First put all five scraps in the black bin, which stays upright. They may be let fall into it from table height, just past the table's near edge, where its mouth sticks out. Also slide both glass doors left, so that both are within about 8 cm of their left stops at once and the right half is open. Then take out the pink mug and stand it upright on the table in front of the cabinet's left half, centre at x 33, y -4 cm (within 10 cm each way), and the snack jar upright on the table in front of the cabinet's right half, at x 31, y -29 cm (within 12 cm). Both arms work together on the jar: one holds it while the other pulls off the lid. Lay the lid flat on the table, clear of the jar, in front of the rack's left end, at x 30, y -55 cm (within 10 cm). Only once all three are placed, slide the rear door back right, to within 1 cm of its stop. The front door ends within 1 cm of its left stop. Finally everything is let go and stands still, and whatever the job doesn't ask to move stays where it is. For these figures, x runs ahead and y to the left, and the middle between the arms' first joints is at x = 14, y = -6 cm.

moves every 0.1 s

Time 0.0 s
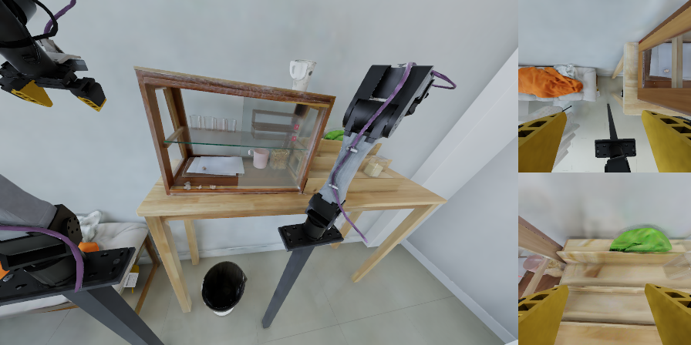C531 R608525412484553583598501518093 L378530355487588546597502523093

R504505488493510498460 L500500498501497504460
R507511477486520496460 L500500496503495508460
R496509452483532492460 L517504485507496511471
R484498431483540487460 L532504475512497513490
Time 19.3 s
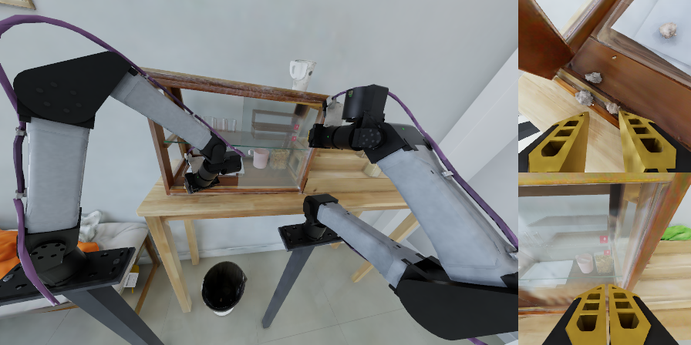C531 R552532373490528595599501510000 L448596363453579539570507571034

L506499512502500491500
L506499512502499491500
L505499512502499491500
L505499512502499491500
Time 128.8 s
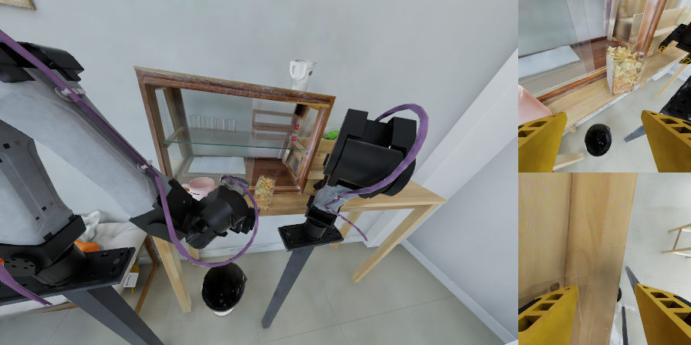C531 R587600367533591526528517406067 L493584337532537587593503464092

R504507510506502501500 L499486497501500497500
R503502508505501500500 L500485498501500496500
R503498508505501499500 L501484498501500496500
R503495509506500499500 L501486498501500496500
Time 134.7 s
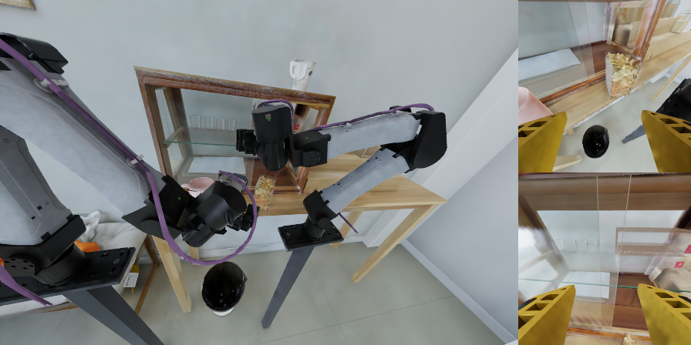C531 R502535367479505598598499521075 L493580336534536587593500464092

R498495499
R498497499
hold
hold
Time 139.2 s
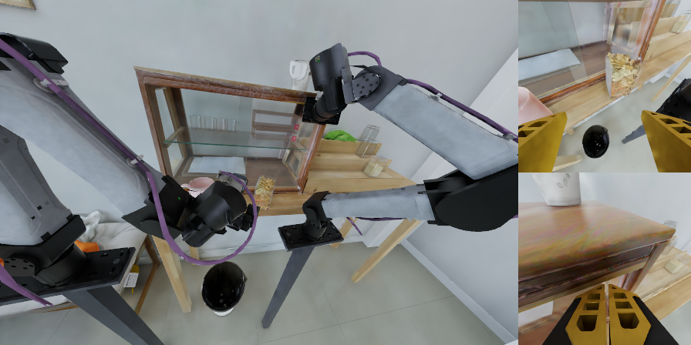C531 R553517382525529592597498475000 L493580336534536587593500464092

R509507508501502503500
R507507502501501503500
R506507496
R508508489500500502500
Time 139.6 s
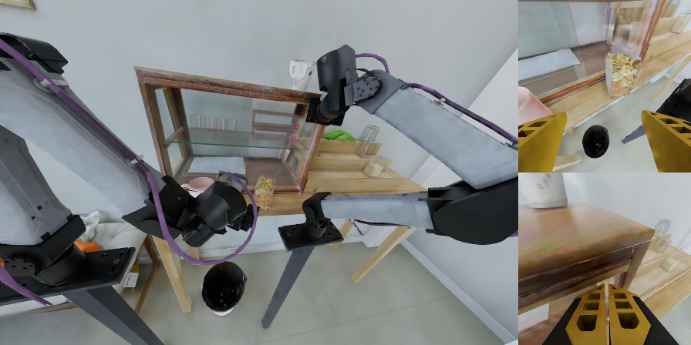C531 R557517382528528592596500471000 L493580336534536587593500464092

R511508483499501502500
R507509483497499501500
R503508483497498501500
R503503486499498501500
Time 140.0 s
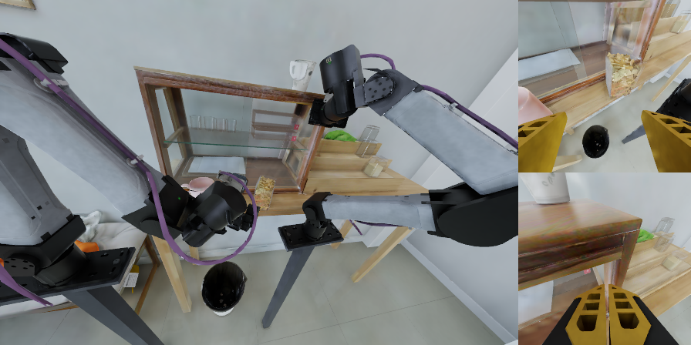C531 R557518378525530592597500474000 L493580336534536587593500464092

R504501489
R508502493
R508503495
R508503496500503501500
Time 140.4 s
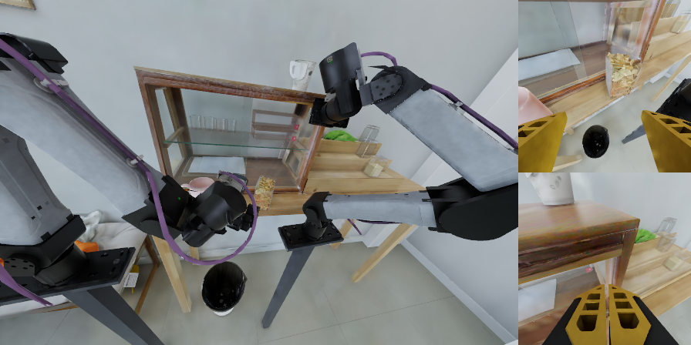C531 R556517377522530593597501476000 L493580336534536587593500464092

R507503496
R507503497
R507503497
R506503497
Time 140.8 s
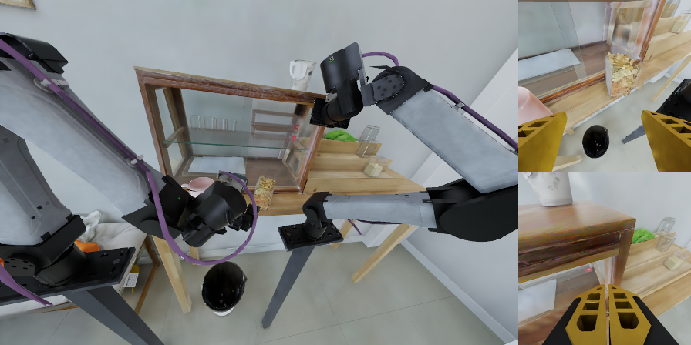C531 R557517376523529593597502476000 L493580336534536587593500464092

R504503498
R502504499
R501503500
R501503500
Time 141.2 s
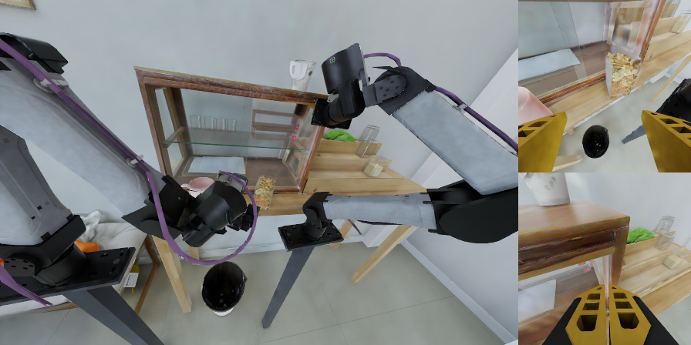C531 R558517376523530593597503475000 L493580336534536587593500464092

R500502500
R500502500
R500502501
R499502501
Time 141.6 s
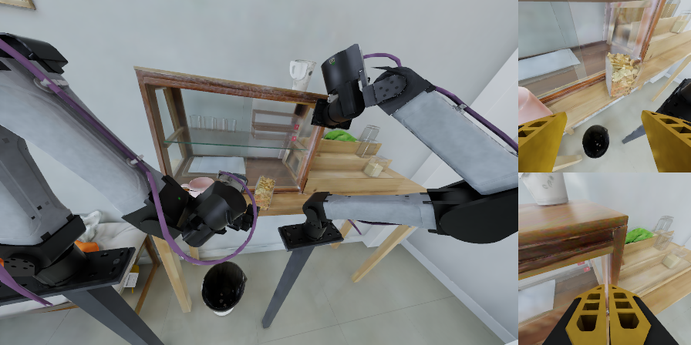C531 R558518375524530592597502474000 L493580336534536587593500464092

R499501501
R498500500
R498500500
R498500500
hold
R497502498498499502540
R496505496496498505540
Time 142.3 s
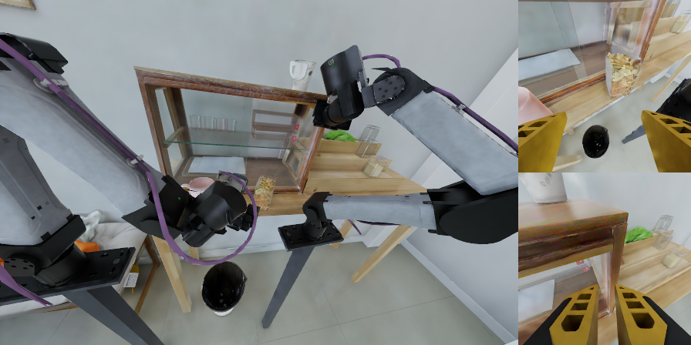C531 R558518375524531592597502474027 L493580336534536587593500464092

R494507491491496506534
R492508487487495507511
R488506485484493506506
R488509484481493503500
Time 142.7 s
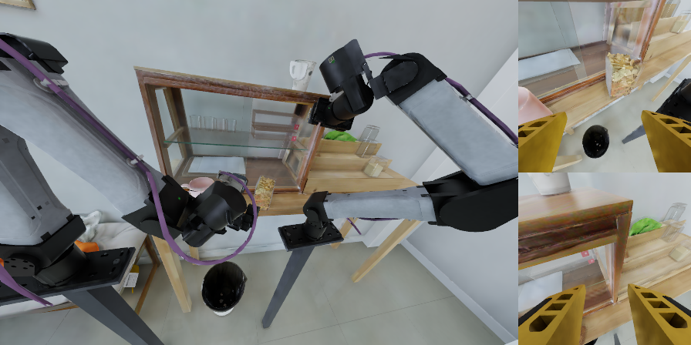C531 R556519372516540590598506480049 L493580336534536587593500464092

R491511485482494500500
R494510485483495498500
R496507488487496497500
R497504491490497497500
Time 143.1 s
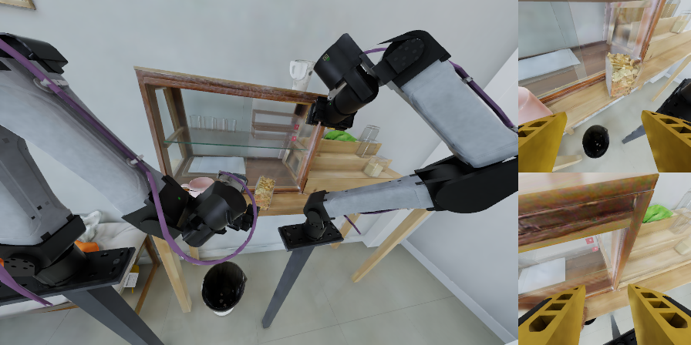C531 R553521369512551585599503485049 L493580336534536587593500464092

R499503494493499498500
R499502496495500499500
R499501497497500499500
R498500498
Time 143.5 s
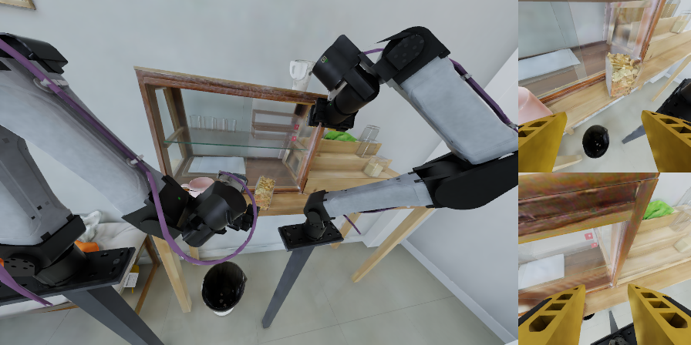C531 R554522368512554583599501485049 L493580336534536587593500464092

R498499499
hold
hold
hold
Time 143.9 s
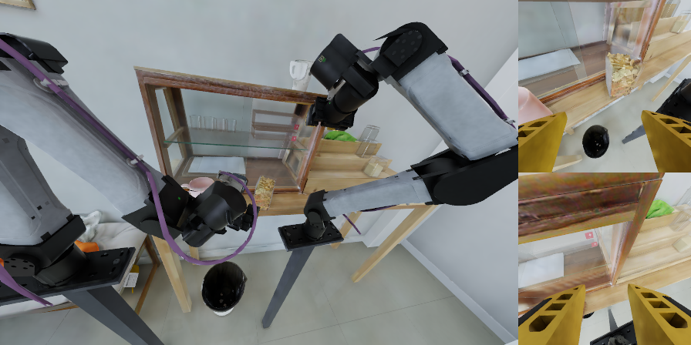C531 R553521368513555583599500485049 L493580336534536587593500464092

hold
hold
hold
hold
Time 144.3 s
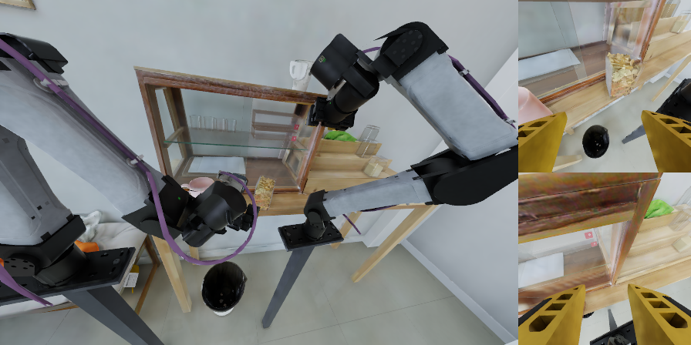C531 R553521368513555582599500485049 L493580336534536587593500464092

hold
hold
hold
hold
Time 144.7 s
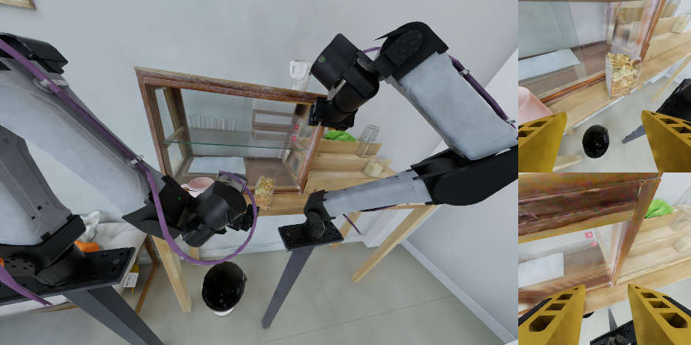C531 R553521368513555582599500485049 L493580336534536587593500464092

hold
hold
hold
hold
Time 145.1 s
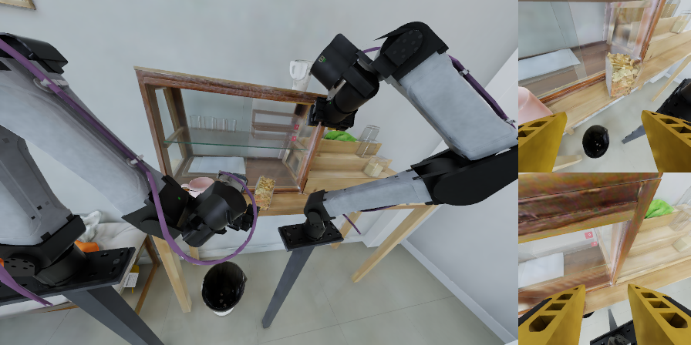C531 R553521368513555582599500485049 L493580336534536587593500464092

done
